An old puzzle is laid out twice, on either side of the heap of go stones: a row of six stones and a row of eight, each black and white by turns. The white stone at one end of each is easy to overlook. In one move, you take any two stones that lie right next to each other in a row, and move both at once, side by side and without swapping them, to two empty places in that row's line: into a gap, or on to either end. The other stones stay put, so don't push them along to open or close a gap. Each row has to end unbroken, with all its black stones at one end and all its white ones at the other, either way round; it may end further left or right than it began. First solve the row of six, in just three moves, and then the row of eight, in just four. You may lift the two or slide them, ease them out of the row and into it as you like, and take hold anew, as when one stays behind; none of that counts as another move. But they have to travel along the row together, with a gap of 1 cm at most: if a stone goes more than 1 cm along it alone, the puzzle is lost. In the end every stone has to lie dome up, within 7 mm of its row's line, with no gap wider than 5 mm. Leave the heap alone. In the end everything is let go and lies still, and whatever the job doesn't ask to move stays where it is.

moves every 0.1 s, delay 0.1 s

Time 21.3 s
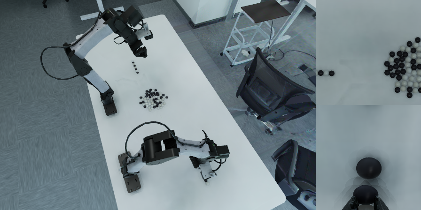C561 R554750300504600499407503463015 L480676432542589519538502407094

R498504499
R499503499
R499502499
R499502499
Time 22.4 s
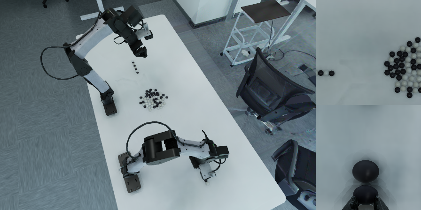C561 R553751300503600498407502463015 L480676432542589519538502407094

R500500499500500501517
R500499500500500501510
R501498500
R503491500500500498500
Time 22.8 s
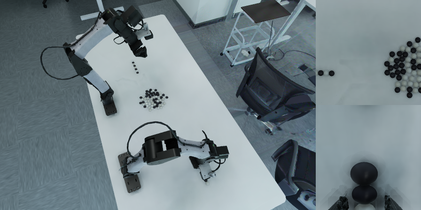C561 R553752300502600498407501463030 L480676432542589519538502407094

R505484500501500496500
R508474501501501492500
R511464502502502489500
R516459493502505488500
R519458484502508487500
R520467473501511491500
R520474465501513493500
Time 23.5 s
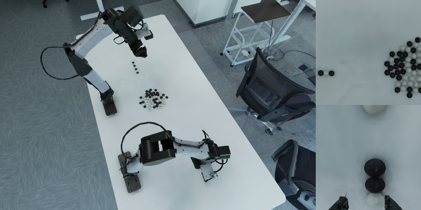C561 R556746298509600499406508468030 L480676432542589519538502407094

R520478462501513495500
R517484461500513498500
R514492465500512500500
R510500468501511503500
